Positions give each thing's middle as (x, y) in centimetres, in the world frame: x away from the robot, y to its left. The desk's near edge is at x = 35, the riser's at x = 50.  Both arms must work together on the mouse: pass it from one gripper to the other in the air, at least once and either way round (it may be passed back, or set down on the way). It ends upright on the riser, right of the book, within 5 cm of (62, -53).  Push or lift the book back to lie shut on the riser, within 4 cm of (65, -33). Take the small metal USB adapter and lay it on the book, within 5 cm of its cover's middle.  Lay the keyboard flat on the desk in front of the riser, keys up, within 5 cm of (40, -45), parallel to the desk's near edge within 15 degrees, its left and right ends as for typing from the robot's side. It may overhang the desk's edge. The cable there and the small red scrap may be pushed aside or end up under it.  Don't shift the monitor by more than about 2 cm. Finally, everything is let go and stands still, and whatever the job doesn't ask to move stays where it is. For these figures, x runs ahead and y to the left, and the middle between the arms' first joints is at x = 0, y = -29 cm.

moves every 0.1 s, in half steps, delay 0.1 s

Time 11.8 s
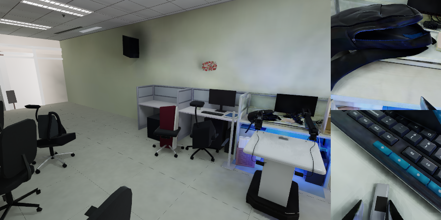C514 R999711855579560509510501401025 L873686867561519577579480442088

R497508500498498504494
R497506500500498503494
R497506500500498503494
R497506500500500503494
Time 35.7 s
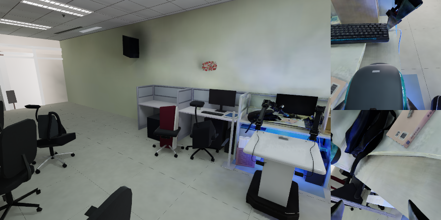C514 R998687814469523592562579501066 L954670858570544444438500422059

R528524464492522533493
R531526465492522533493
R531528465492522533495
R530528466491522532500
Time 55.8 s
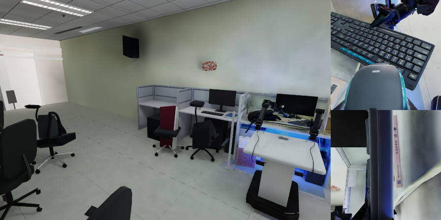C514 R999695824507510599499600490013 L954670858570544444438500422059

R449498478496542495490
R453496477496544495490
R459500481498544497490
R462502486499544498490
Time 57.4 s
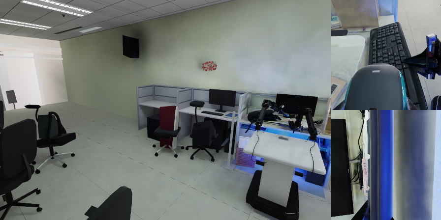C514 R977712820580523556484597483013 L954670858570544444438500422059

R515532474500518490490
R514524475497516490490
R515524474496514491490
R515530474494512492490
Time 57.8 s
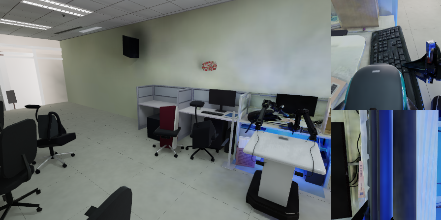C514 R977715820582519554486598487013 L954670858570544444438500422059

R514534475494510492490
R515528474492510493490
R515526474492510496490
R515528474492510496490
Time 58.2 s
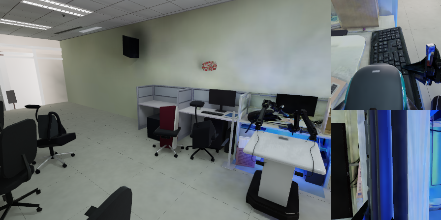C514 R977718820582517554487599489013 L954670858570544444438500422059

R515534474491510494490
R515536474491508494490
R514532475489508496490
R515526477488506497490
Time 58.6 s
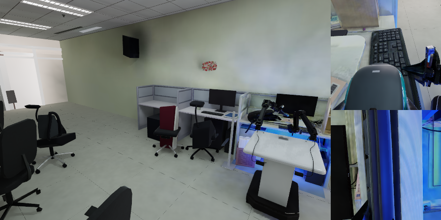C514 R977720820583515554487599491013 L954670858570544444438500422059

R515526477486506495490
R512524476486506495534
R513524478486506495534
R512522476486506495525
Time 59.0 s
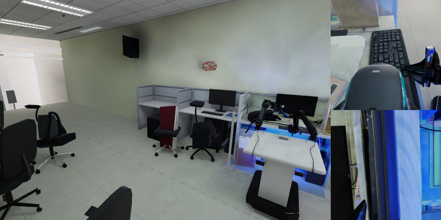C514 R977720820583515554487599492040 L954670858570544444438500422059

R511522477485506496505
R509518481486506495500
R503512488490502497500
R499508496
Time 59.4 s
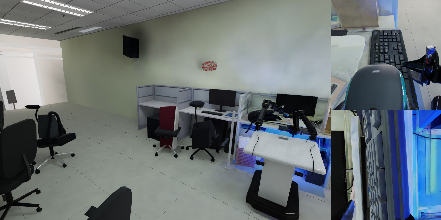C514 R979722817585516550488599488045 L954670858570544444438500422059

R499506498
hold
hold
hold
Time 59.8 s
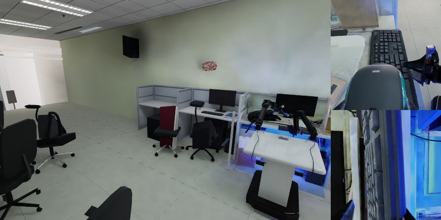C514 R979723817585517550489598487045 L954670858570544444438500422059

hold
R479498478491492512500
R461496454484484522500
R470500465487488517500
R481498471484488512500
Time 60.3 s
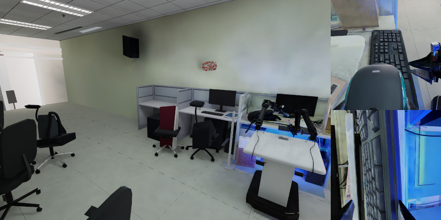C514 R974722812579528554482596478045 L954670858570544444438500422059

R483482470478482511500
R490466480474476505500
R500464490469472498500
R506460495467470492500
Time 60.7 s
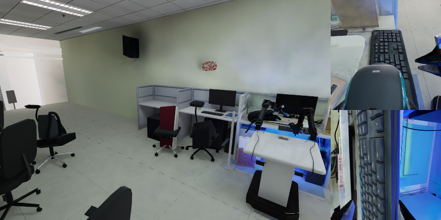C514 R972716808570539560481591463045 L954670858570544444438500422059

R506458495466470490500
R506458495464470489500
R505460494464470489500
R505460496466468488500
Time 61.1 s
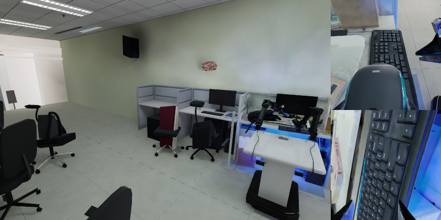C514 R973707807561548563493582444045 L954670858570544444438500422059

R506462498471466487500
R506464505478464484506
R504466512483462480506
R503464518489460478508
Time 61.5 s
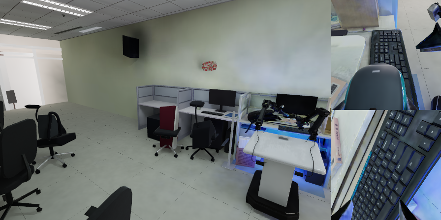C514 R975701807551553568513573433050 L954670858570544444438500422059

R504464519492458479505
R503462520495458479507
R501462519496460478505
R501460522496460478507
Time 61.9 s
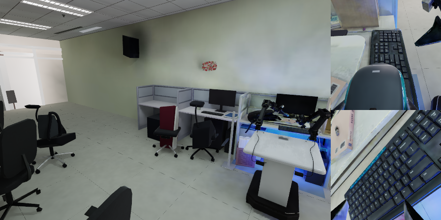C514 R976696809539552576538566435059 L954670858570544444438500422059

R502458523498460477505
R501460522496458478508
R501460519496458478506
R500460517496458478507
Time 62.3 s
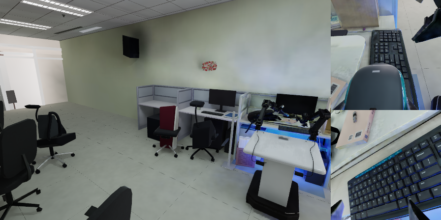C514 R977690812526551582560558445069 L954670858570544444438500422059

R499460518496458478505
R499460518496460478507
R500460517496460478505
R500464517496458478507
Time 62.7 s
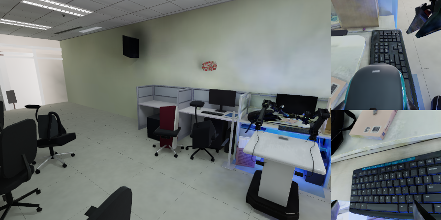C514 R978684815512552584578548459077 L954670858570544444438500422059

R500464517496458478505
R497464520499458478506
R494464522502458479500
R489468526504456482500
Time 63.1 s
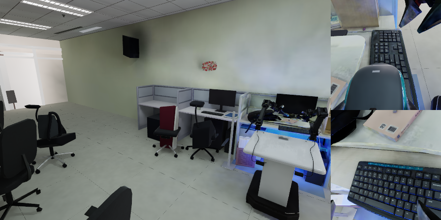C514 R979679818497554584591537479085 L954670858570544444438500422059

R487470529507456482500
R483472535510456483500
R482470536513456483500
R480470537514456485500
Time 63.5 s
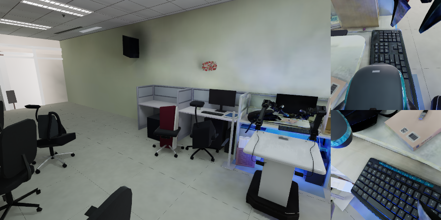C514 R977675824480553582596529504085 L954670858570544444438500422059

R480470537515456487500
R480472537513456488500
R480472534513456488500
R479472533513456488500
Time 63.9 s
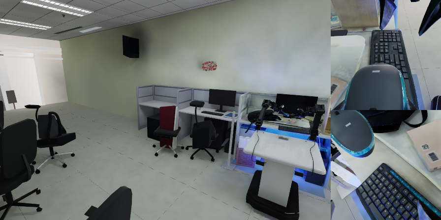C514 R974672832463550578593521531085 L954670858570544444438500422059

R479472533513456488500
R479472533513456488500
R478474531513456488500
R480482517511470494500
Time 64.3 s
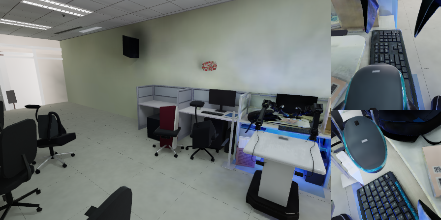C514 R972669839448550570583511554085 L954670858570544444438500422059

R481482511509474496500
R483478517511472494500
R481478519511472494500
R486484508508480497500
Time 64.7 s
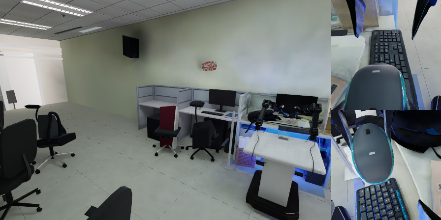C514 R970667843440550563575506566085 L954670858570544444438500422059

R486482505506482498500
R489480508507482500500
R487482509507482500500
R486482508507482500500
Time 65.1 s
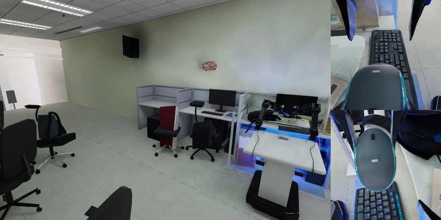C514 R970666845437550559569503572085 L954670858570544444438500422059

R484482509507480500500
R486484505507484500500
R490486500504490502500
R492484499505496504500
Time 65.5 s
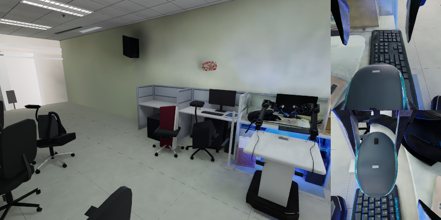C514 R969666846433551554563500578085 L954670858570544444438500422059

R493486498505496504500
R493486498505496504500
R493482498505496504500
R494486499
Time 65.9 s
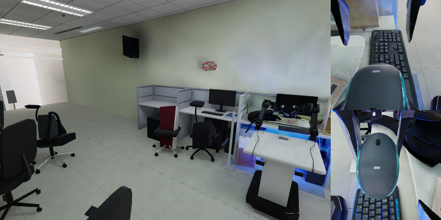C514 R968665846432550554562500578085 L954670858570544444438500422059

R497492500
R499496498
R500496500
hold
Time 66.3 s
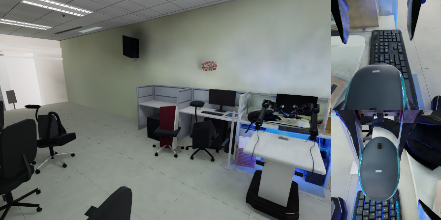C514 R968664846431549554562500579085 L954670858570544444438500422059

hold
hold
hold
R483514515504500502500
R471524524507498502500
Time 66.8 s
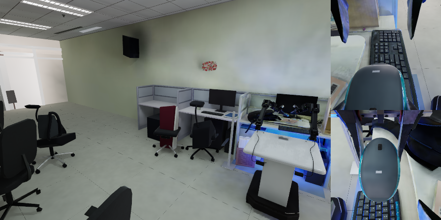C514 R967665847431548554562499579085 L954670858570544444438500422059

R469524528507498502500
R475518526507500502500
R482516523
R483512520
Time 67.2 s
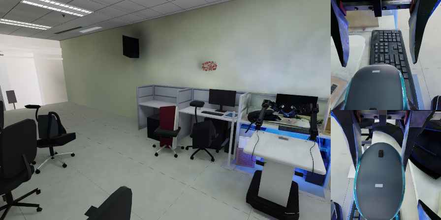C514 R961669851430545555560496580085 L954670858570544444438500422059

R489512516
R492516513
R494518512
R492520513
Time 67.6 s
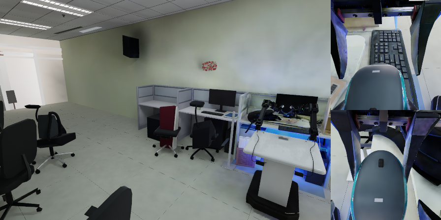C514 R959669853429544555560496580085 L954670858570544444438500422059

R493520515
R493520515
R498516511497502500460
R503514508497502500460
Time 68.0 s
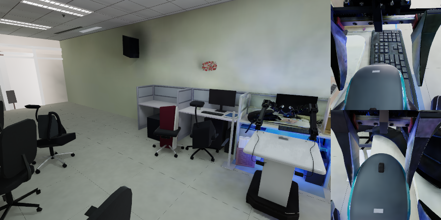C514 R957670854429544555559496580071 L954670858570544444438500422059

R504512505499502498460
R501510502497502500460
R502510503497502500460
R502508503497502500460
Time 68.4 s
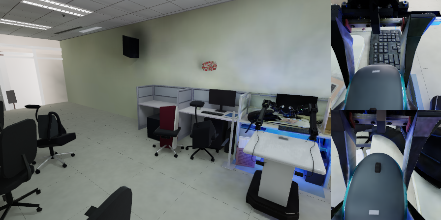C514 R957671855429544555560496580059 L954670858570544444438499422059

R501508502
R501506502
R501506502
R503506500
R503506500
R503506500
R503506500
R502504499
R503504500
R503504500
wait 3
L500498500500500500524
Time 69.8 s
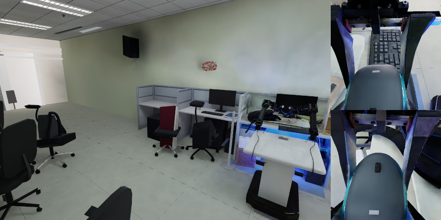C514 R957671855429544555560496580059 L954670858570544444438500422059

L500498500500500500524
L499500498498500501519
R490478500511492502490 L493508498
R490474500512492503490 L493508498
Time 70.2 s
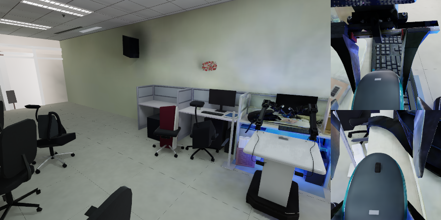C514 R958675855432548555563500578059 L954669858571543444438502422082

R493478500511494502490 L496506498
R496482501508496501490 L497506500
R497490500 L477492517
R497496500 L456478535
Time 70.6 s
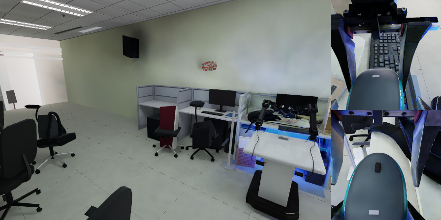C514 R957672855430545555561498579059 L953669858570544444438499422082

L456476535
R523506501497512500490 L451480528499498498500
R547514500494524499490 L445482526500494500500
R551516502493526498490 L451482524502492499500
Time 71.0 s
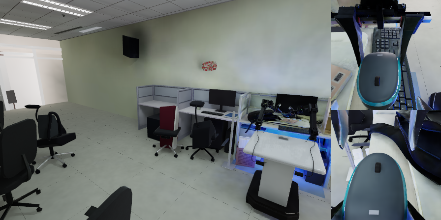C514 R960673854432545558564498577059 L943665866572545446441499419082

R562522504490532497490 L447488522500484497500
R568526502489538498490 L441498521499476498500
R551518502492530499490 L461496518500482497500
R555516504492530499490 L462496523502480496500
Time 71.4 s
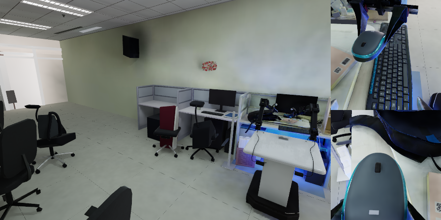C514 R971676854444549568578501563059 L932663870578544456451500413082

R562520504489536498490 L446506525500474500500
R552520504490528497490 L459500522502478499500
R557520503490530497490 L488498514503490500500
R566522501492536499490 L504504505
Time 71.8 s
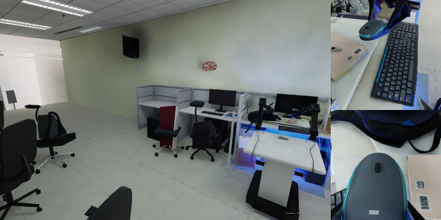C514 R978678854455552573586503551059 L925663873583543465461500408082

R583528501489544498490 L502506503
R588526502489546498490 L502504503
R584524500489546498490 L501504504
R583526498488546497490 L501504504
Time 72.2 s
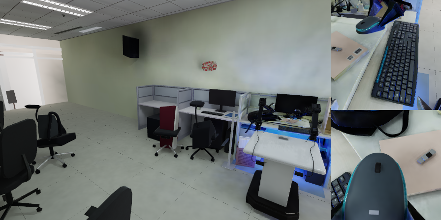C514 R993682854475557578596505527059 L925663873583544465462499408082

R586528499488546497490 L502502503
R586530499489546498490
R589532499489548498490
R589528499489548498490
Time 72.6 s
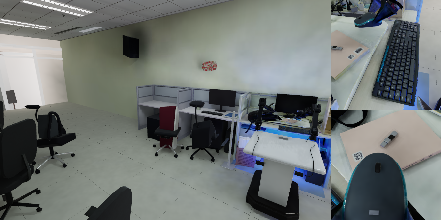C514 R999687853496563577600506501059 L926664873583544466462500408082

R589524499490546497490
R588526498488546497490
R588528495488548497490
R588530492488548497490
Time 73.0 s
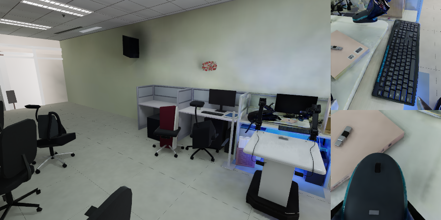C514 R999691854516568572597504475059 L926664873583544466462500408082

R586536492489546498490
R580538494489540498490
R558532495492530499490
R539534496494520499490
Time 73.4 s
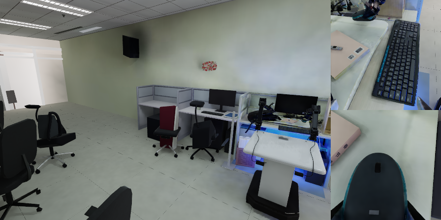C514 R999696853530572563589502455059 L926664873583544466462500408082

R530536500496512498490
R527534503498510497490
R525528504499508496490
R526518501501508494490
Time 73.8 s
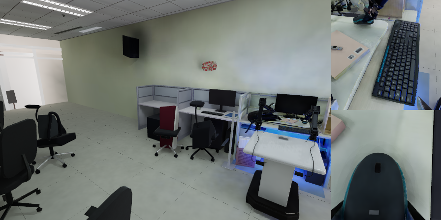C514 R999702854531573561588502453059 L926664873583544466462500408082

R523516501499508496490
R519518499499508496490
R516520498499508496490
R516520498499508496490
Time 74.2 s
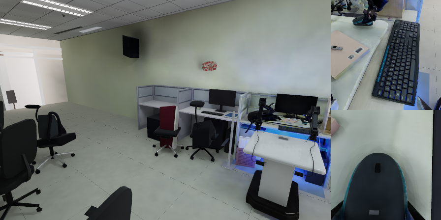C514 R999704855532572562588502453059 L926664873583544466462500408082

R516522495498508497490
R515518494498508497490
R514512495498506497490
R514508495498506497519
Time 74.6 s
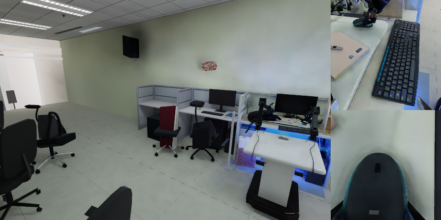C514 R999706855532572562588502453059 L926664873583544466462500408082

R514506495498506497519
R514506495498506497515
R512508493498506497500
R509508496498506497500
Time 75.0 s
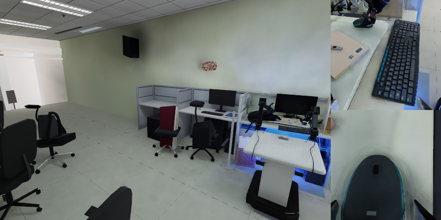C514 R999706855533572561588501452077 L926664873583544466462500408082

R505506496
R502506496
R500504497
hold
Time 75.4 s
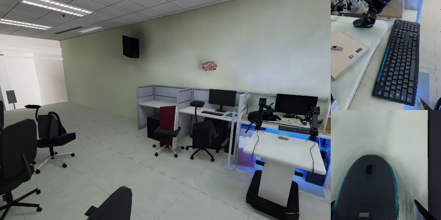C514 R999707854535572560587500450077 L926664873583544466462500408082

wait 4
R487468479
R476438458
R470416445
R466416440
R461436430
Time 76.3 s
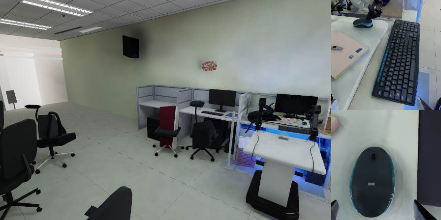C514 R999695845535572560586500450077 L926664873583544466462500408082

R459446424
R459446424
R457446425
R454446424
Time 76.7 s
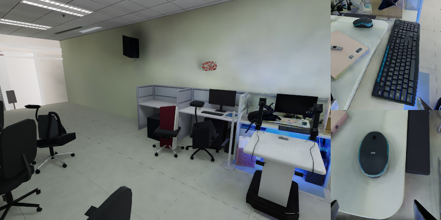C514 R999684830536572560586500449077 L926664873583544466462500408082

R454446424497496502500
R471468454
R484492482
R492506496
